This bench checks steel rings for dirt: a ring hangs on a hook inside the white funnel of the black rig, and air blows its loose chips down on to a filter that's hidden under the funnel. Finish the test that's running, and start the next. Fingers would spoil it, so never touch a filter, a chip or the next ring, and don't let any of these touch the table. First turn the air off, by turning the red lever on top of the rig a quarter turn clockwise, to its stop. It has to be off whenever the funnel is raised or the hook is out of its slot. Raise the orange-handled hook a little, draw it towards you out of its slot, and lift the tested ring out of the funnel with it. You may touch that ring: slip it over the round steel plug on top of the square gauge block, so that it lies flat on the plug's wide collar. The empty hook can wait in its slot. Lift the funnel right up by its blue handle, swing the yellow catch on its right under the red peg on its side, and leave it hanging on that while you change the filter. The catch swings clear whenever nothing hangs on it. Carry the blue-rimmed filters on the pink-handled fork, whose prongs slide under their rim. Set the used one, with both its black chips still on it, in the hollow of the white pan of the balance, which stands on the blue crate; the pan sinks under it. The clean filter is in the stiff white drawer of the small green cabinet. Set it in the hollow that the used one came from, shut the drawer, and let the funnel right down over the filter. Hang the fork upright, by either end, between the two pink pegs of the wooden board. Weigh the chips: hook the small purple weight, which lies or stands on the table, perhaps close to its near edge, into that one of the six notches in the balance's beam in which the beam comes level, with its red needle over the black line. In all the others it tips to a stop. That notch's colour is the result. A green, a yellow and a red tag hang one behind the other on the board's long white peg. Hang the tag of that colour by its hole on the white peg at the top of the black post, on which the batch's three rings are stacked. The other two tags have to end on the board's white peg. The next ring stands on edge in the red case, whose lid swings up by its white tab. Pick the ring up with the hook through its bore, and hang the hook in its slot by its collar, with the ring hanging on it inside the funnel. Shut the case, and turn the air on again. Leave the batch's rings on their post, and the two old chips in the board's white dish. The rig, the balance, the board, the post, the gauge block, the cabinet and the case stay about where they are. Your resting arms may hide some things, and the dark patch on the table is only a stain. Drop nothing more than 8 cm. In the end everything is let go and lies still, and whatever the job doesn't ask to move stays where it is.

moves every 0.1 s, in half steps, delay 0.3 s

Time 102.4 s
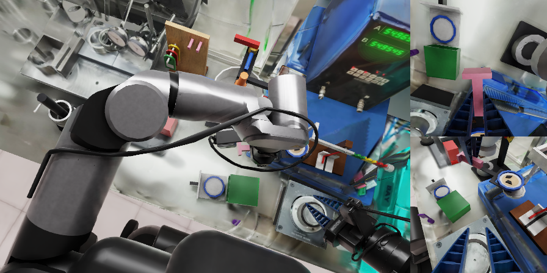C575 R580679256452567557576499565026e609586168 L546682292500600500494500600014e481595286

L505500502
Re500500500 Le501508502
L505500502
Re500500500 Le501510502
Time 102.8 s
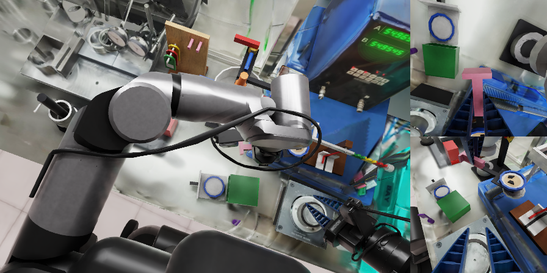C575 R580679256452567557576499565026e609586168 L547682292500600501494499600014e482596286

L504500500
Re500500500 Le501506502
L505500502
Re500500500 L504498503e501510502
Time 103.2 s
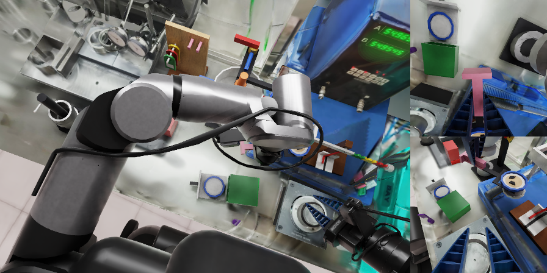C575 R580679256452567557576499565026e609586168 L548682292500600500494500600014e482597286

L505498502
Re500500500 L504500500e501510502
L505500502500502500490
Re500500500 Le502506499
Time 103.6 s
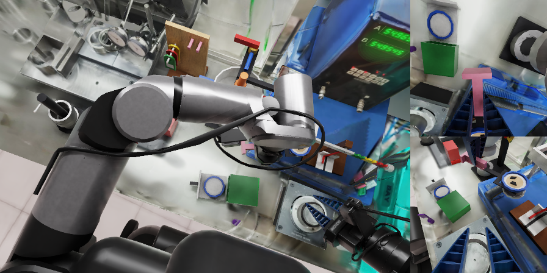C575 R580679256452567557576499565026e609586168 L548682292500600501494499600014e483599286

L504500500
Re500500500 Le501508502
L505500502
Re500500500 L504500503e503512501
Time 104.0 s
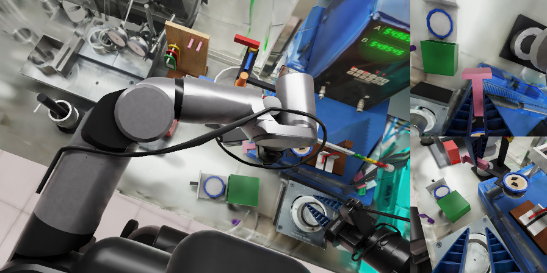C575 R580679256452567557576499565026e609586168 L549682292500600501495499600014e483600286

L505500502
L504500500
hold
hold
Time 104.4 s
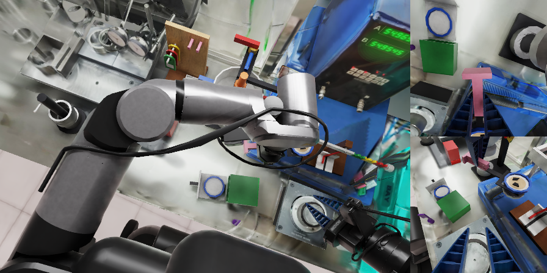C575 R580679256452567557576499565026e609586168 L550682293500600501495499600014e484602285

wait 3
L499508498
L497512499
L496516497
L497516499e500496500
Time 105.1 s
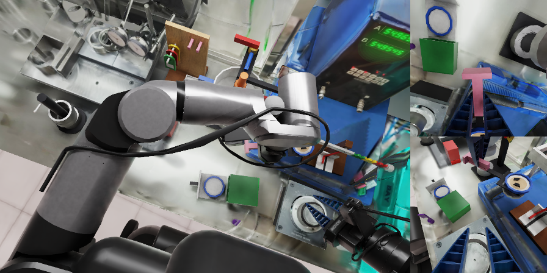C575 R580679256452567557576499565026e609586168 L550682293500600501495499600014e484602285

L498514501e502496499
L499512503
L500512500
L498514501
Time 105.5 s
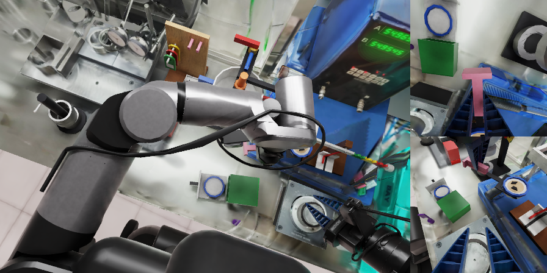C575 R580679256452567557576499565026e609586168 L550685292500600500495500600014e484603285

L499516503
L500516500
L500516500
L498514501
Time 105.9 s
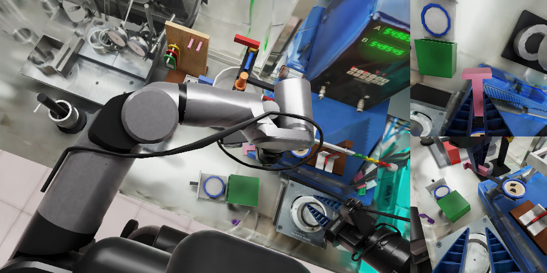C575 R580679256452567557576499565026e609586168 L550687292500600500495500600014e485604285

L497510504
L499504503
L489502501
L479502499500498500490
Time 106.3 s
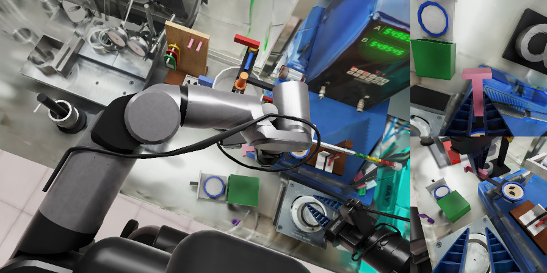C575 R580679256452567557576499565026e609586168 L550690292500600500495500600014e484605286

L473502499e478474510
L474502497e480470509
L473498499500498500490
L475500498
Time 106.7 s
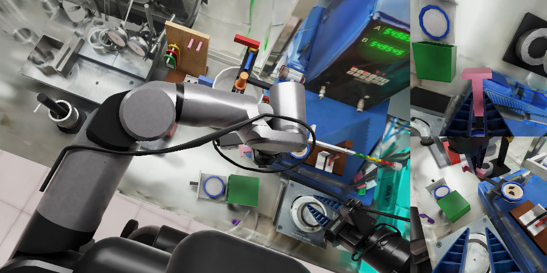C575 R580679256452567557576499565026e609586168 L548690292500600500494500600014e483604287

L475500498500496500490
L472502497
L472500497501498502490
L474500497500496500490e482480504
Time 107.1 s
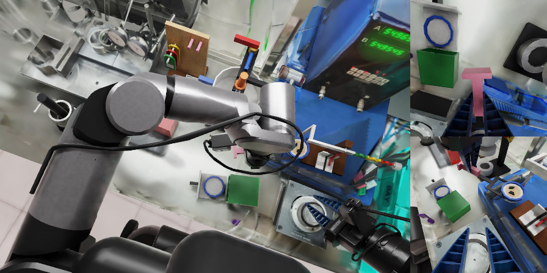C575 R580679256452567557576499565026e609586168 L543690291501600499493501600014e478600289

L476500491500494500490
L477500489500492500490
L484500481499490498490
L487498477499486498490
